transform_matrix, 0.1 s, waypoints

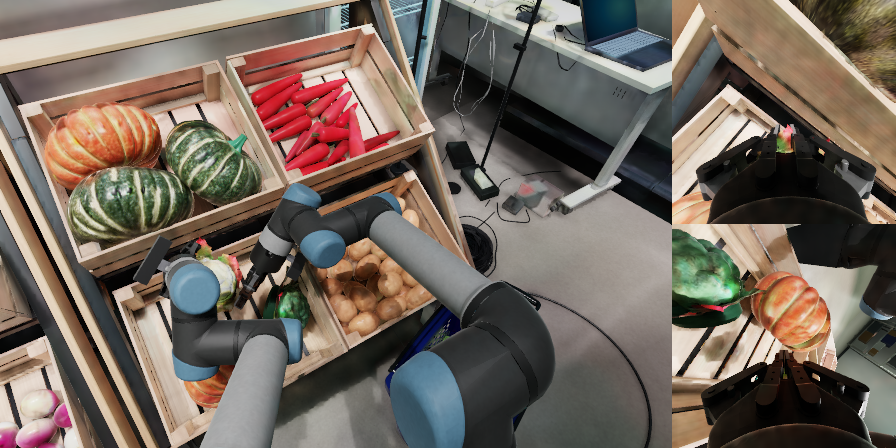R 432 400 656, -44 48 -76, -87 -1 49, 1. L 465 544 730, 61 51 -60, 79 -39 47, 16. Camera -70 142 1459, 69 6 -73, 8 -100 0
right matrix: -0.233 -0.869 -0.437 0.432 -0.875 -0.008 0.484 0.400 -0.424 0.495 -0.759 0.656; gripper: 0.001
left matrix: 0.000 0.791 0.612 0.465 0.765 -0.394 0.510 0.544 0.644 0.468 -0.605 0.730; gripper: 0.016

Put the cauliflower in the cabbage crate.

right matrix: -0.234 -0.872 -0.429 0.433 -0.865 -0.016 0.502 0.413 -0.445 0.489 -0.751 0.646; gripper: 0.000
left matrix: 0.011 0.799 0.601 0.467 0.777 -0.385 0.498 0.552 0.629 0.461 -0.625 0.706
